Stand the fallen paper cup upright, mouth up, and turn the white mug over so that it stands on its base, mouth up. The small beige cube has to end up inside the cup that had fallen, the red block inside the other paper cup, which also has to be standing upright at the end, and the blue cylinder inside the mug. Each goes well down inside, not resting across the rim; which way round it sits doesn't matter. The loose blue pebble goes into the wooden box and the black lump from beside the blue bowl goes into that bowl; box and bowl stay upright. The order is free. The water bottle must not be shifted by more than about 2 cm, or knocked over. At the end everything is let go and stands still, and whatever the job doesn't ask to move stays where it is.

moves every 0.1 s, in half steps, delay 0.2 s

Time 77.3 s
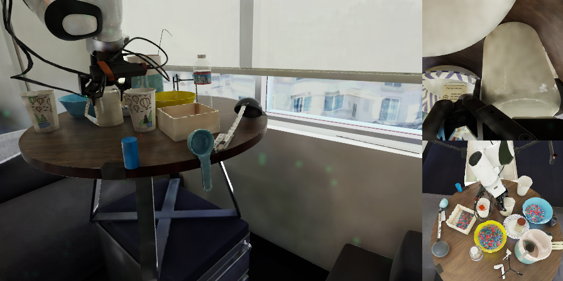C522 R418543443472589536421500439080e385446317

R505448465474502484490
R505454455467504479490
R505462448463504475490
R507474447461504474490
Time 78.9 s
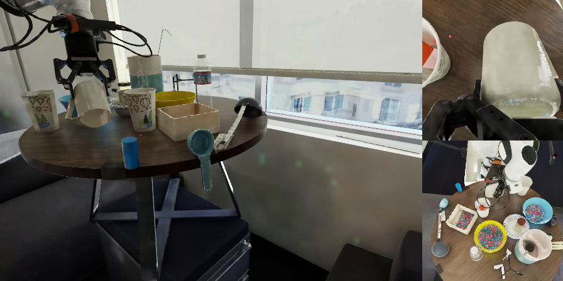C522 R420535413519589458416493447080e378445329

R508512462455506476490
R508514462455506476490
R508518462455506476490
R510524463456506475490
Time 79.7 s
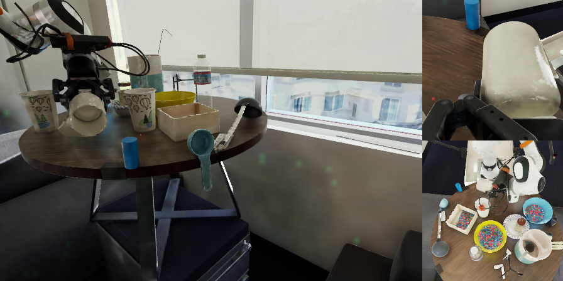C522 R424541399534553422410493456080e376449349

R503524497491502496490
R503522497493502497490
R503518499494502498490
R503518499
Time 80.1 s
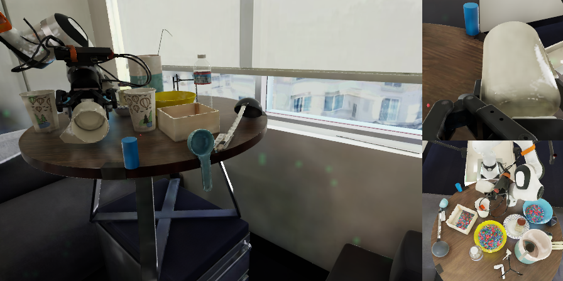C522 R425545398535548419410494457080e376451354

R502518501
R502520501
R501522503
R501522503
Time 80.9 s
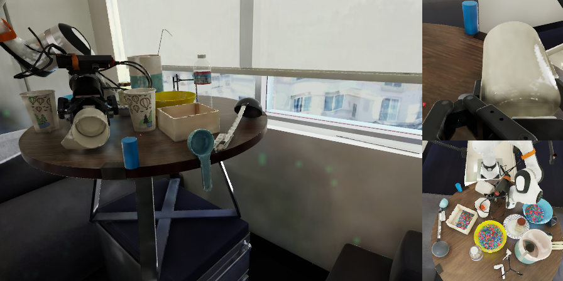C522 R425548398536545418410494458080e375453357

R500512504
R501510503
R500508500
R499506497
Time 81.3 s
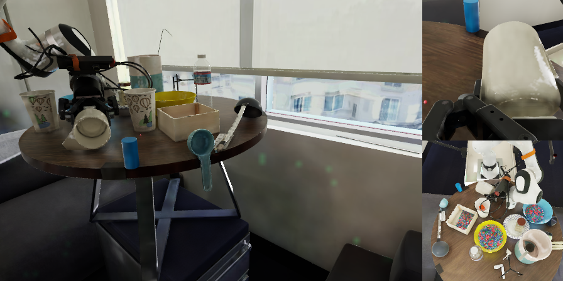C522 R426549398536546419410495457080e375453357

R497504497
R494504498
R494502498
hold
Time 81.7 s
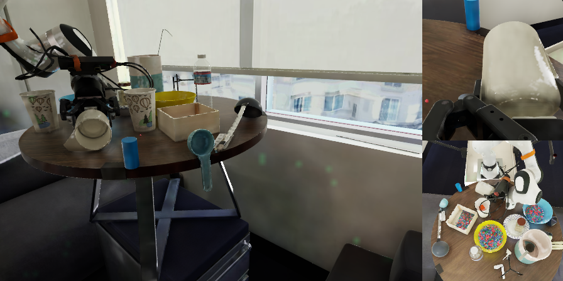C522 R426549398535547419410494458080e376453358

hold
hold
hold
R501500498499498502514
R501500498499498502508
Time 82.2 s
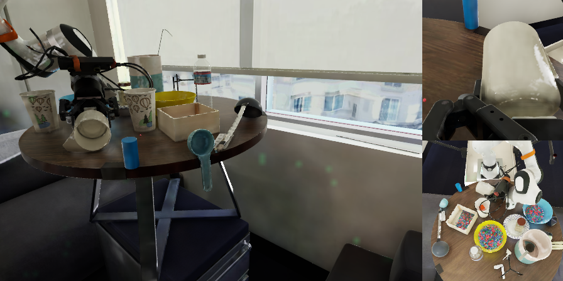C522 R425549398535547419409494458080e376453358

R501500498500498500508
hold
hold
hold
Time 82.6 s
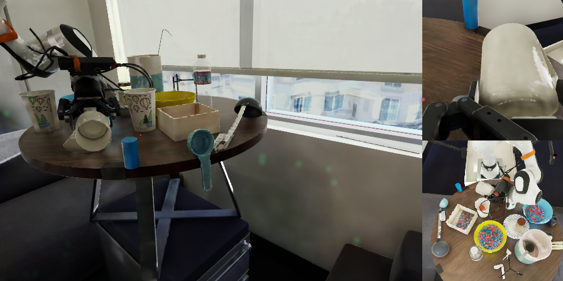C522 R425549398535547419410493458088e376453357

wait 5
R497482507
R494470515
R485444528502500501500
R479422539501500503500
R474414535513504511500
R471416530525508518500
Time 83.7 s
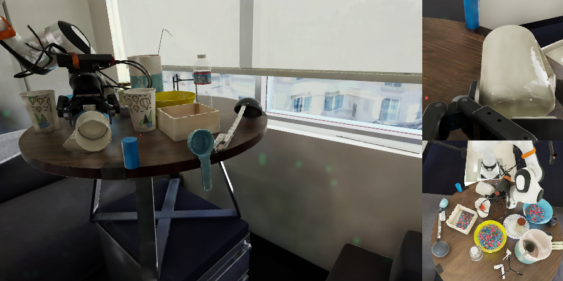C522 R424544401535549420410494456088e375451354

R476434512535514526500
R483448500538516530500
R491464490541516533500
R499480487543514534500
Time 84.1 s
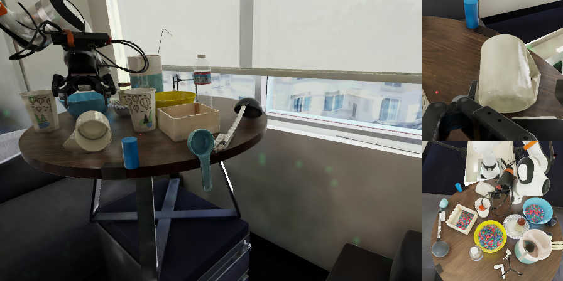C522 R421535404528562427409492458088e376449347

R498494482545512532500
R497500480545512532500
R495502479546512531500
R495502479546512531500
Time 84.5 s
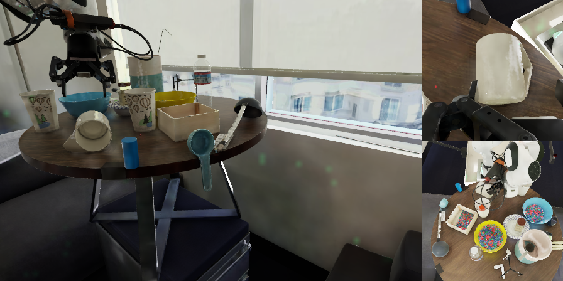C522 R422531403513580442408488462088e378446333

R498504478547510529500
R498504478547510529500
R498506478549510529500
R497506480549510529500
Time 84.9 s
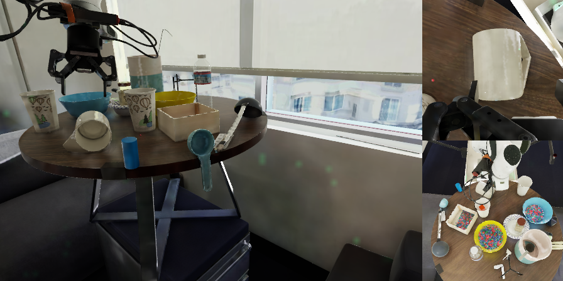C522 R423531401500592461408484463088e378445318

R499506480549510529500
R499506480549510528500
R501506481549508528500
R501506481549508528500
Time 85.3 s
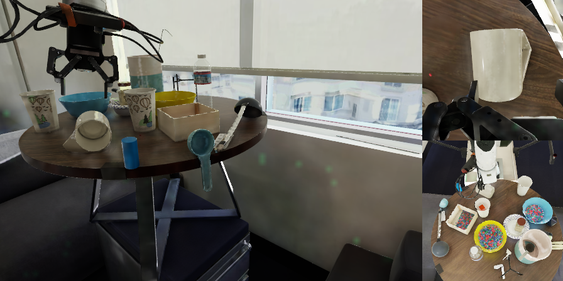C522 R425532398486598484409481463087e378448303

R503506482552508526500
R505506482552508526500
R504506484551508524500
R503504486545508522500
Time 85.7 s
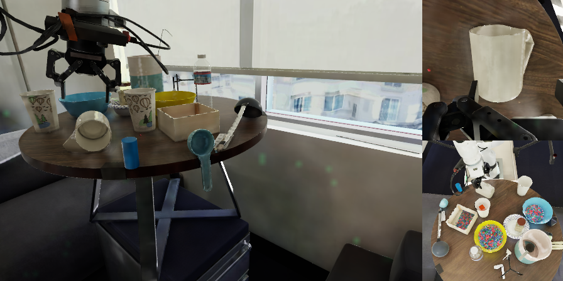C522 R427533395474596508410479462088e377452290

R502502490538506517500
R504502495535506516500
R509502499533504515500
R513504501533506515500
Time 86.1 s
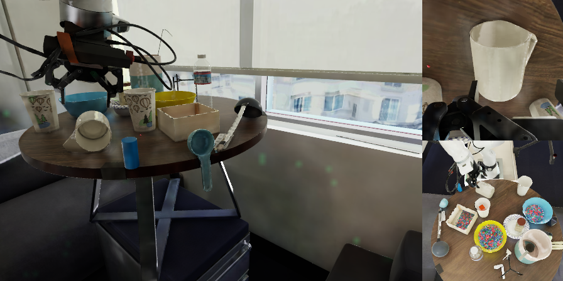C522 R428534392466589530411479460088e377458278

R513502501527504513500
R508500501518504509500
R506496502510502506500
R505494504505502504500
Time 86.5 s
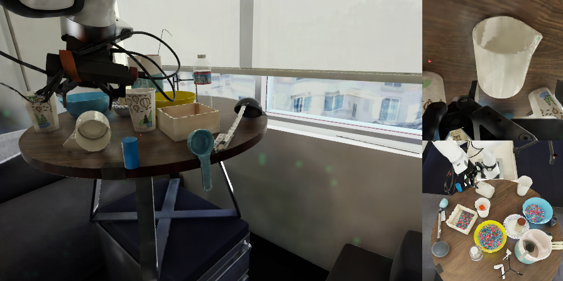C522 R429535392462583540411479459088e377461274

R507496505
R507496505
R507498503
R508500501
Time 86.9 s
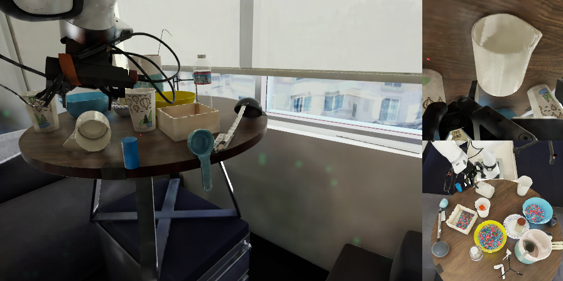C522 R428535392461582541411479459088e377462273

R509500499
R507500498
R507500498
R504500500
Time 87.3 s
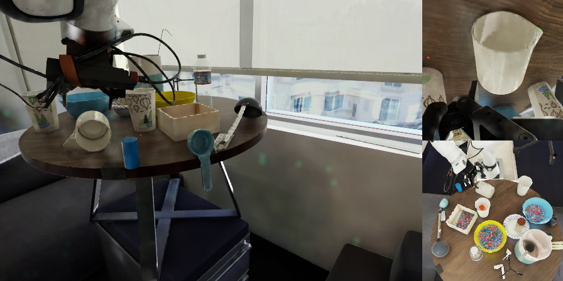C522 R429535392461582542411479459088e377462273

hold
hold
hold
hold
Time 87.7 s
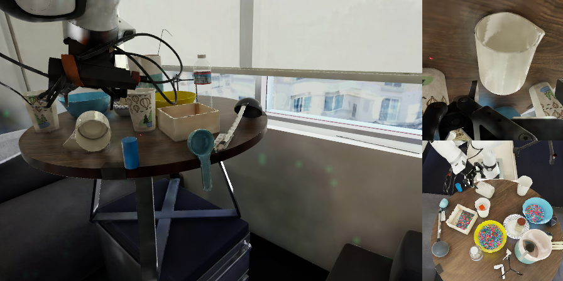C522 R430535393461582542411479459088e377461274

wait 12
R495524507
R491544513
R489560517502498501500
R492562521
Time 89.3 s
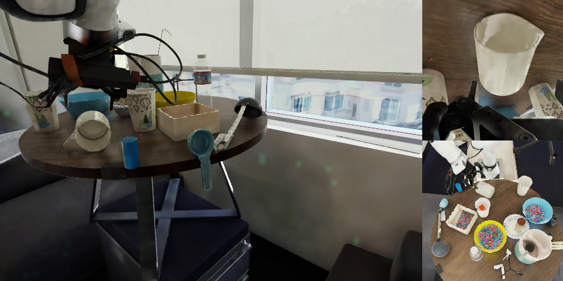C522 R429536392461582541412478459088e377461275

R494560521
R496552522
R496544522
R497538520
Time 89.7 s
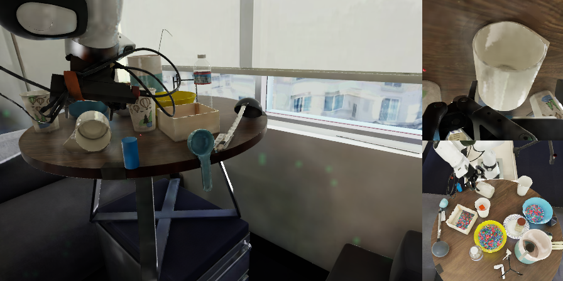C522 R427544394460582541412478458088e378459276

R497534520
R497532518
R497532518
R495532518
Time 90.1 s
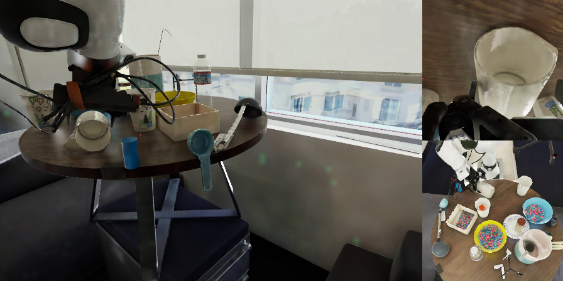C522 R426547394460582541412478458087e379459278

R498528516
R498522516
R499516515
R499514515
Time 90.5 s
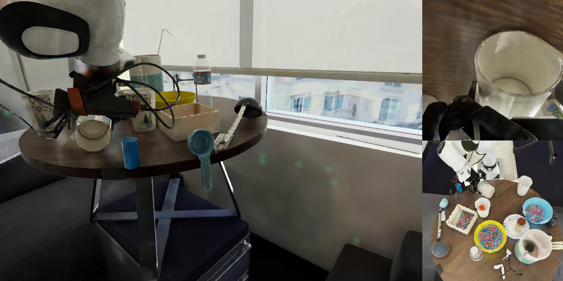C522 R426549395460582541412478458087e380458278

R501512513
R501512513
R500510511
R499508508
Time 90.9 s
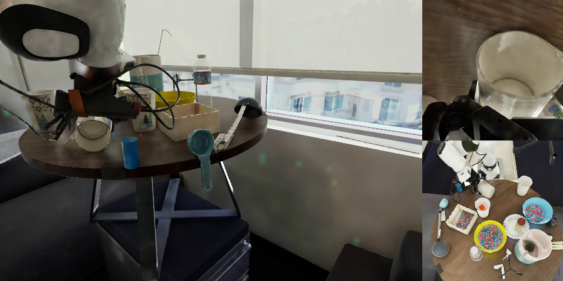C522 R426550396460582541412478458087e381458278

R499504504
hold
hold
hold
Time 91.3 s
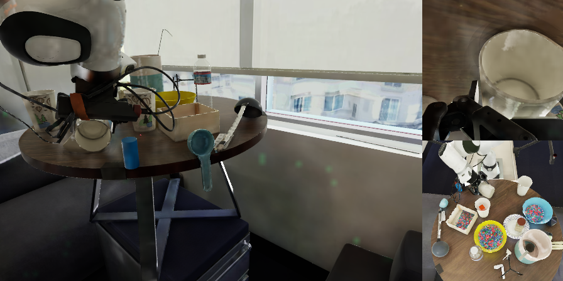C522 R426551397460582542412479458087e382458279

hold
R501498498501500498460
R501498498501500498460
R501498498500500500460
R501500498500500500460
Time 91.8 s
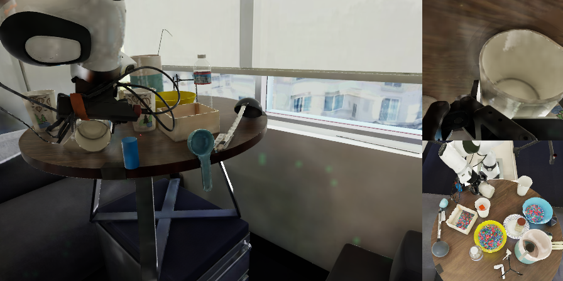C522 R426551397460582542412479458079e382458279

R501498498500500500460
R501500498500500500460
hold
hold
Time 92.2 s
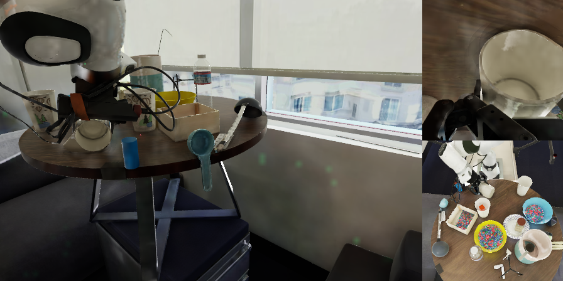C522 R426551397461582542412479458079e381458279

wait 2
R501480496496500499490
R501462496494500498490
R504448491482498491490
R506442483467498485490
R510448478457498479490
R513456477451498477490
R518470477447498475490
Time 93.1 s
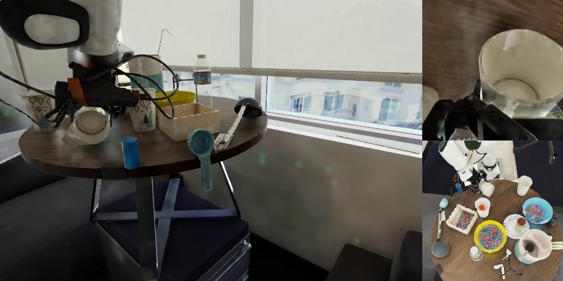C522 R426544396465587533412481457079e379457280

R520478476445498475490
R524484477444498472490
R526484478445498470490
R525484480445498470490
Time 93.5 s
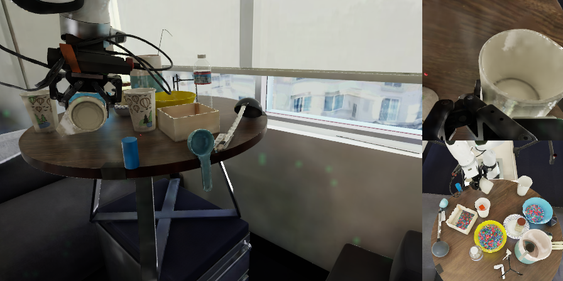C522 R427540392477597509411483458079e377453287

R525484480446498468490
R524484481448498469490
R524484481448498467490
R524486481451496466490
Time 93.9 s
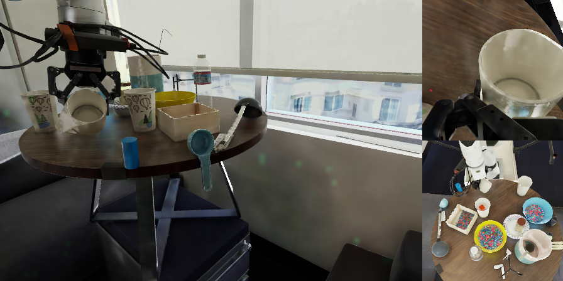C522 R429539389492599485411486457079e376450296

R524484483451496466490
R524486483452496464490
R523484485452496464490
R522486487452494464490
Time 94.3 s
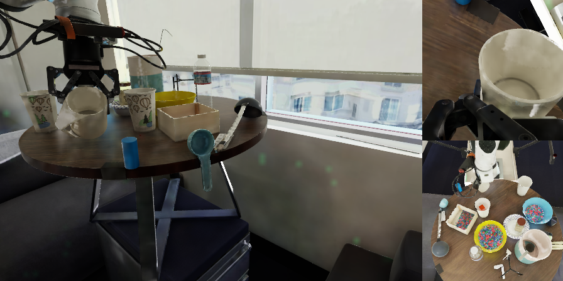C522 R431539386506594466411490455079e375447303

R520486488454494463490
R519488490454492463490
R518488492455492461490
R516490493455492461490
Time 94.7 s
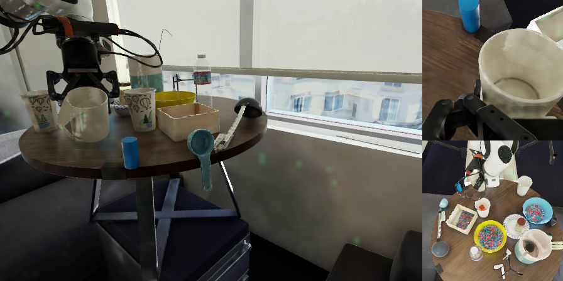C522 R434539382525580445413494451079e375445313

R515494495457490460490
R511504500464492465490
R508512501472494472490
R504516500481498478490
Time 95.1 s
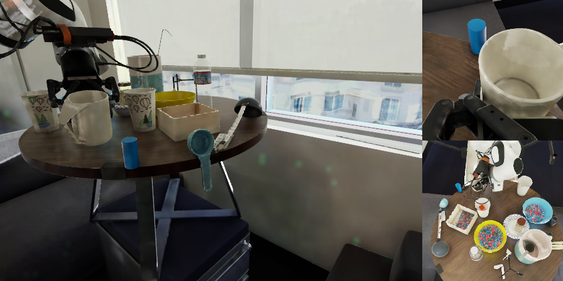C522 R436539380538565434416496447079e375445321

R503512499486498482490
R502508501491500484490
R499506502494500487490
R499506504498500489490
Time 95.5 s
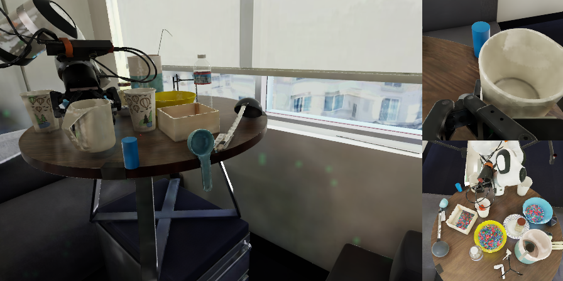C522 R437543380543557430416496445079e376445327

R498508506500500489490
R499508508500500489490
R499506508502500490490
R498502510502500490490
